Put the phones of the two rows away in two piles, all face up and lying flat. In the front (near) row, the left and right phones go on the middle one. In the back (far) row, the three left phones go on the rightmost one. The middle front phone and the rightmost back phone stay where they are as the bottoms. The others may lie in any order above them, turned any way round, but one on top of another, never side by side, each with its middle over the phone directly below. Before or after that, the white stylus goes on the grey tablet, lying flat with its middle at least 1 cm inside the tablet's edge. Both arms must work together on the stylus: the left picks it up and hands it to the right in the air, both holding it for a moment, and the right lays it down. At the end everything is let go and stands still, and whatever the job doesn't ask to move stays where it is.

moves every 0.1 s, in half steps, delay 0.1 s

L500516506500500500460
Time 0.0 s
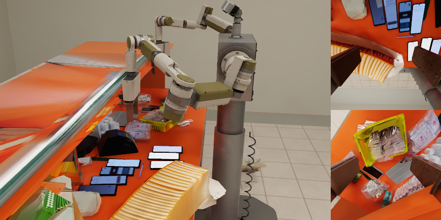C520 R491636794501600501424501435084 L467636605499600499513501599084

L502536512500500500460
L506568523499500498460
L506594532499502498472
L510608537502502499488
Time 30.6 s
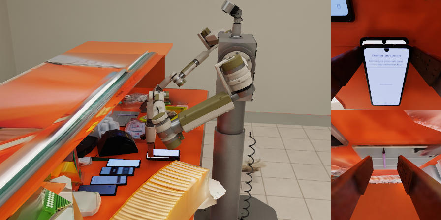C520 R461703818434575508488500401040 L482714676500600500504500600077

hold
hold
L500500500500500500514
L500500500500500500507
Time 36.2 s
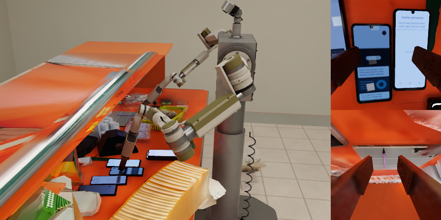C520 R461703818434575508488500401040 L449713643468594509504492600085

L590504479492496475500
L576504481493498479500
L556504486495498485500
L541504489497498490500
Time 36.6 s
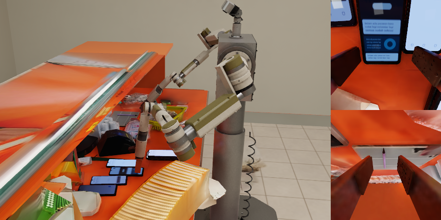C520 R461703818434575508488500401040 L470714638487599501501499600085

L525512494498500494500
L510518497
L504512499
hold
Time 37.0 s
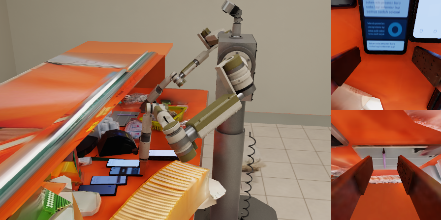C520 R461703818434575508488500401040 L474716636490600500500500600085

hold
hold
L498506501
L495512497499504498500
L497512497
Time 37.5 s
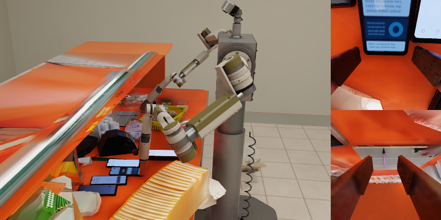C520 R461703818434575508488500401040 L474717636491600500501500600085

L499512498
L500508500
hold
hold
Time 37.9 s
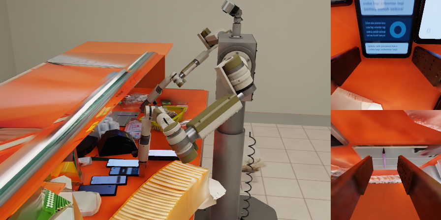C520 R461703818434575508488500401040 L473719636491600500502501600085

hold
L501500502500500500460
L500500500500500500460
L500500500500500500460
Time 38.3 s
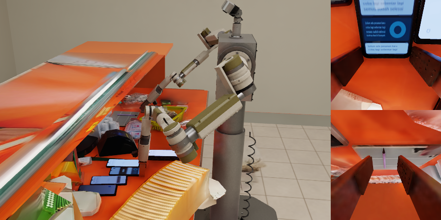C520 R461703818434575508488500401040 L473719636491600500502501600076

L500500500501500502460
L500500500500500500460
L499486498
L500472500
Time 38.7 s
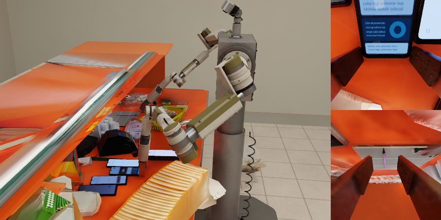C520 R461703818434575508488500401040 L474719636491600500502500600076

L496470506
L494472513
L491484530
L487494544
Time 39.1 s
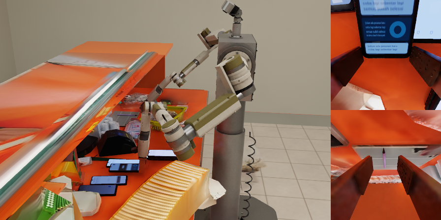C520 R461703818434575508488500401040 L473714637492600500502501600076

L483498558501502502490
L479498572
L485500562502504499490
L488500548
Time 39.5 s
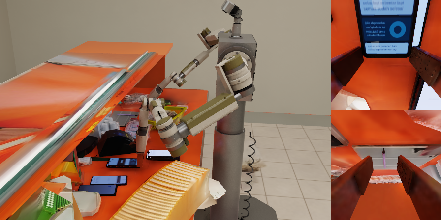C520 R461703818434575508488500401040 L470713650491600500503500600076

L494508525
L498516513
L499518504
L501514502
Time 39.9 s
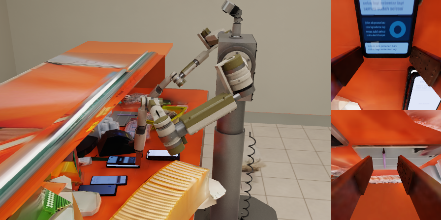C520 R461703818434575508488500401040 L468714655491600501504500600076

L500508500
hold
hold
hold
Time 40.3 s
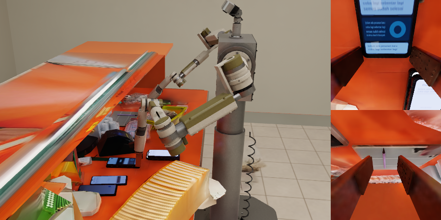C520 R461703818434575508488500401040 L468716655491600501504500600076

L500500500498500501514
L500500500498500501509
L500500500500500500505
hold
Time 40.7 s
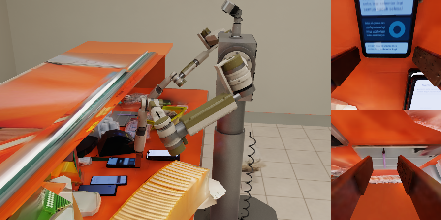C520 R461703818434575508488500401040 L468716655491600500504500600086

hold
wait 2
L500484500
L500468500
L496466493
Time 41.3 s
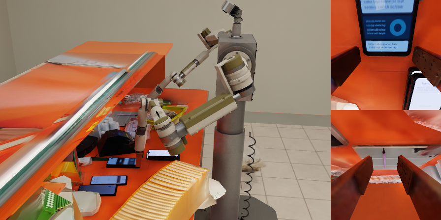C520 R461703818434575508488500401040 L469716655492600500504500600085

L490468482
L484482463501498502500
L479494450499496504500
L468498422500494506500
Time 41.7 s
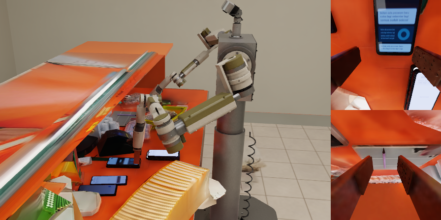C520 R461703818434575508488500401040 L466709650490600500503500600085

L459500402500494506500
L458500392500492506500
L459498394500492506500
L467500414499494504500
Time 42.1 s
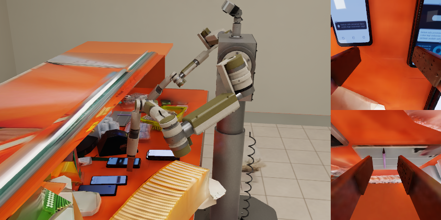C520 R461703818434575508488500401040 L459710633487599500499500600085

L474500433499496504500
L480514452
L486528465499496503500
L493532479
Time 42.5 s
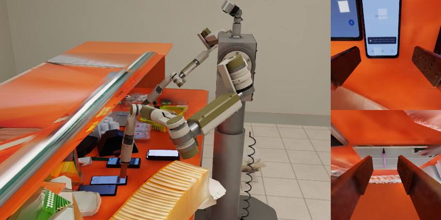C520 R461703818434575508488500401040 L453711618482598500497500600085

L499530492
L501516497
L502504499
hold
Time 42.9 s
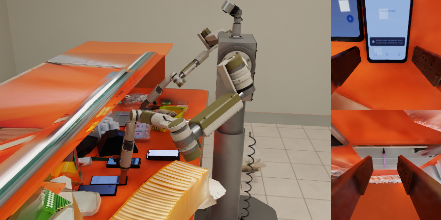C520 R461703818434575508488500401040 L452715616482598499495500600085

hold
L501508502
L503516503
L503516501
L500514500
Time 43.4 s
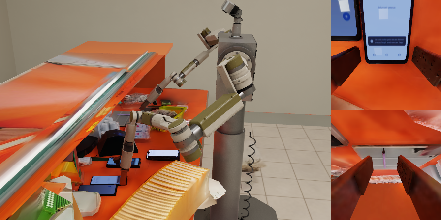C520 R461703818434575508488500401040 L453717616482598499496500600085

L500508500
hold
hold
hold
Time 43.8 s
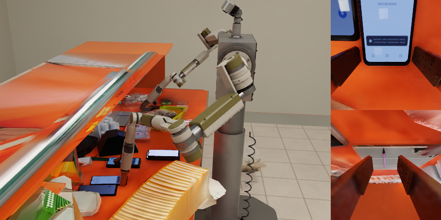C520 R461703818434575508488500401040 L453719616482598499495500600085

L500498500500500500460
L500500500500500500460
L500500500500500500460
L500500500500500500460
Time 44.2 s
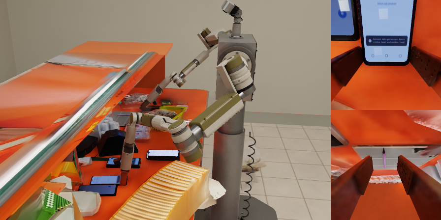C520 R461703818434575508488500401040 L453719616482598499495500600076

L500500500500500500460
L502492506
L504486511
L502472508
L501460504
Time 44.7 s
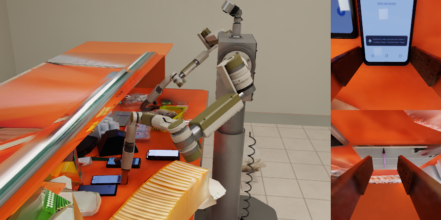C520 R461703818434575508488500401040 L453717617483599499495500600076

L502466512
L505474522
L511486541500504500490
L517496558
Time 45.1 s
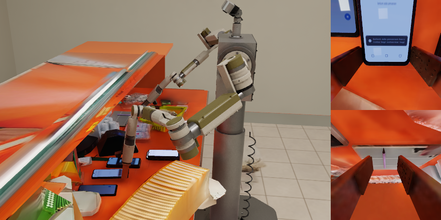C520 R461703818434575508488500401040 L455711620483599499495501600076

L526500584500506500490
L533500607500508500490
L533500607502508499490
L531500599502508499490
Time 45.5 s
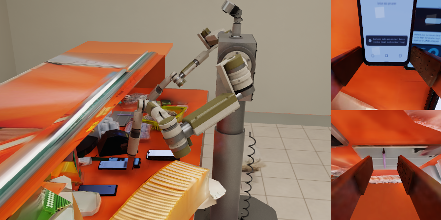C520 R461703818434575508488500401040 L459710636482598499499501600076

L526500578500506500490
L519500559
L512508536500502500490
L507516521
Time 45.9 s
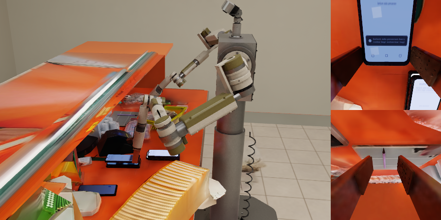C520 R461703818434575508488500401040 L464710654482598500503500600076

L502518508
L501516502
L500510500
hold
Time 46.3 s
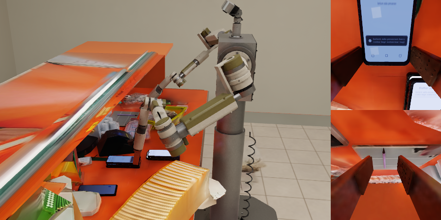C520 R461703818434575508488500401040 L465713655482598500503500600076

hold
hold
L500500500500502500514
L500500500500502500509
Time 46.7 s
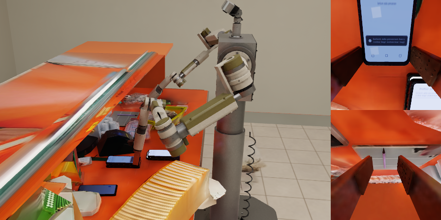C520 R461703818434575508488500401040 L465714655482598500503500600076

L500500500500500500506
hold
hold
hold
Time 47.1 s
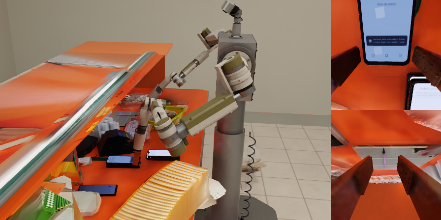C520 R461703818434575508488500401040 L465714655482598500504500600085

hold
L500486500
L499474498
L492474488
L488478477
L479488456501498502500
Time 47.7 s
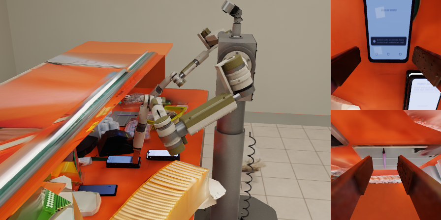C520 R461703818434575508488500401040 L464711654483598500504500600085

L472496442501498504500
L463500420499496504500
L455500401499496504500
L452500392500496506500
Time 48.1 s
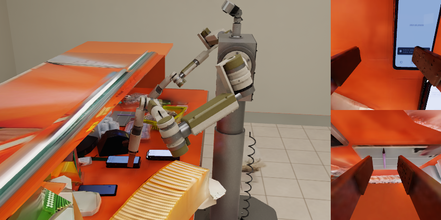C520 R461703818434575508488500401040 L458709640480598501503500600085

L451498388500494506500
L451498388499494504500
L449498388497496505500
L457500401499496504500
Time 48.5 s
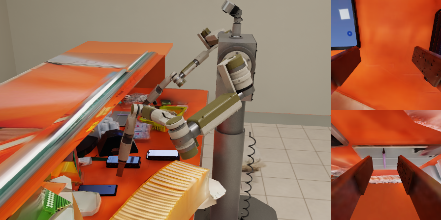C520 R461703818434575508488500401040 L449709621477597501501500600085

L461500407499496504500
L467500425
L474502441499496503500
L482518459
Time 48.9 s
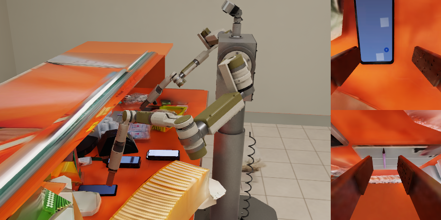C520 R461703818434575508488500401040 L441709601474597499499501600085

L488532470
L495534485
L499528496
L502516499
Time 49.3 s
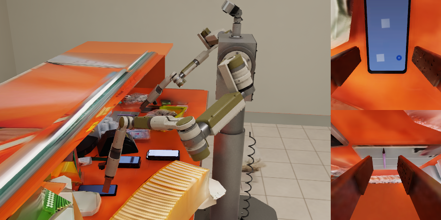C520 R461703818434575508488500401040 L437714595473596499497500600085

L500504500
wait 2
L501502502
L501504502501498502500
hold
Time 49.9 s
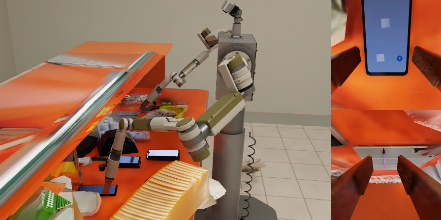C520 R461703818434575508488500401040 L437715595472596499497500600085

L502504499
L500504500
L500506500
L500506500
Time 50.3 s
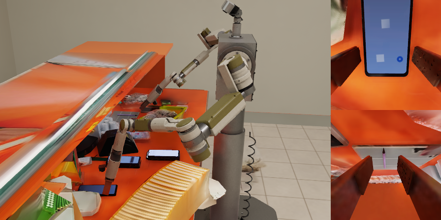C520 R461703818434575508488500401040 L437716595472596499497500600085

L501506502
L501504502
L501504502
L500506500
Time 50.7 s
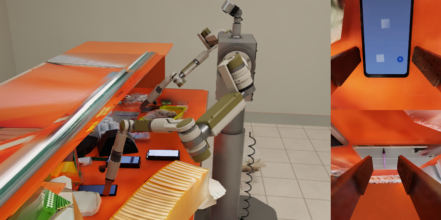C520 R461703818434575508488500401040 L437717595472596499497500600085

L500506500
L500504500
hold
hold
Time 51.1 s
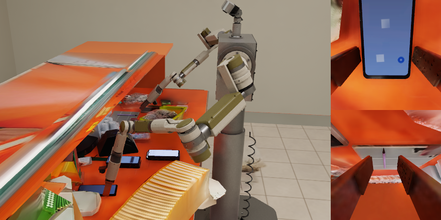C520 R461703818434575508488500401040 L437718595472596499497500600085

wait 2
L500500500500500500460
L500500500500500500460
L500500500500500500460
L500500500500500500460
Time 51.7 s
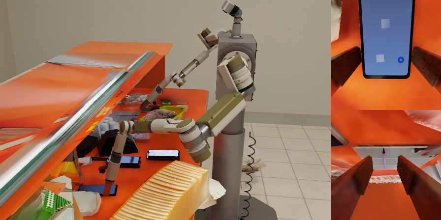C520 R461703818434575508488500401040 L437718595472596499497500600082

L501500502500500500460
L505494503
L510486505
L508470504
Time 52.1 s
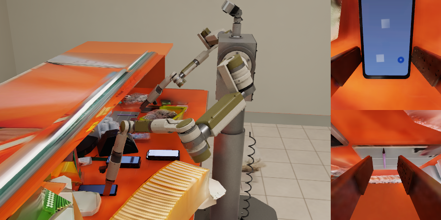C520 R461703818434575508488500401040 L438718596472596499496500600082

L503456501
L500456506
L502460512
L507476529500502500490
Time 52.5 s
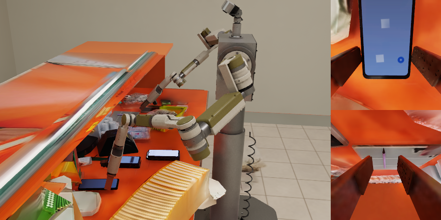C520 R461703818434575508488500401040 L439710597473596499497500600082

L514492542
L526498572500504500490
L532498597
L536500615502506499490
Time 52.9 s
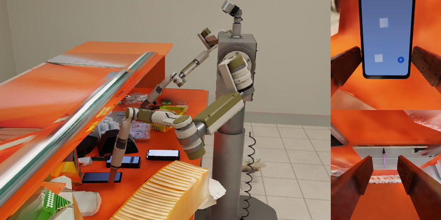C520 R461703818434575508488500401040 L443707608472596498497501600082

L541500619502506499490
L542500623500506500490
L542500623500506500490
L540500615
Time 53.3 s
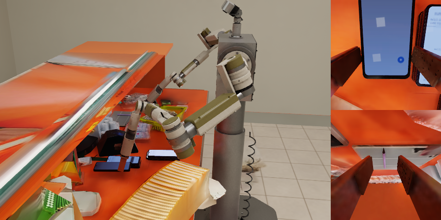C520 R461703818434575508488500401040 L450707629472596499500501600082

L537500606500506500490
L527500584
L521500565
L513508540
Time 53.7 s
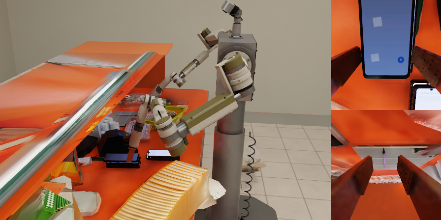C520 R461703818434575508488500401040 L458707652472596500503501600082

L507516521
L504518507
L502516499
L500508500
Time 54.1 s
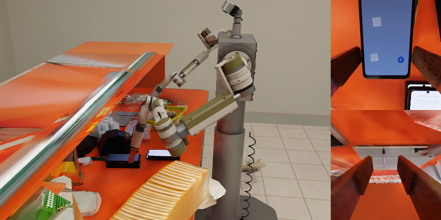C520 R461703818434575508488500401040 L459710655472596500503501600082

hold
hold
hold
L500500500500502500514
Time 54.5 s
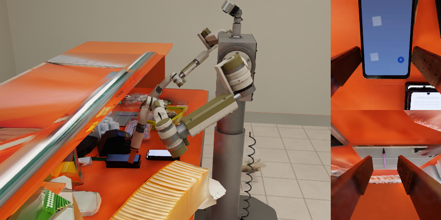C520 R461703818434575508488500401040 L459711655472596500503501600082

hold
hold
hold
hold
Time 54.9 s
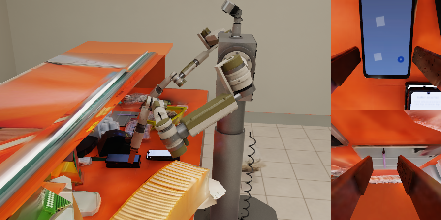C520 R461703818434575508488500401040 L459711656472596501504501600085

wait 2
L502482499
L502466499
L510456499
L522452497502500499500
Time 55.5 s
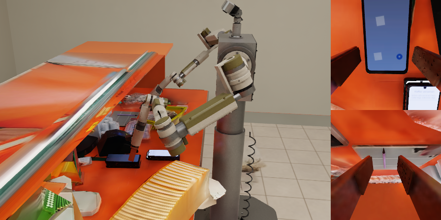C520 R461703818434575508488500401040 L460708656473596501504501600085

L535450493501500497500
L545452489499500496500
L536462494
L522474497501500497500
